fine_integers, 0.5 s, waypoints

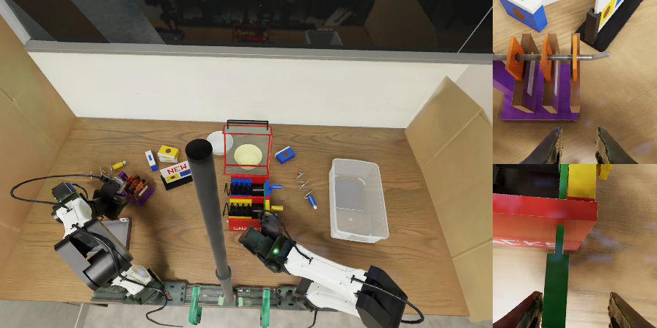R 180 -119 83, 55 -3 -84, 6 -100 7, 44. L 287 393 123, 63 -33 -71, -46 -89 0, 24. Camera -112 -36 1008, 54 0 -84, 3 -100 2
17952,-11931,8267,29624,1148,8813,4381,28702,39329,12271,26655,-6563,11026,2366

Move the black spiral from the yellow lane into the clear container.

18122,-11027,9702,29947,514,9390,4548,28689,39315,12246,26655,-6563,11026,2416
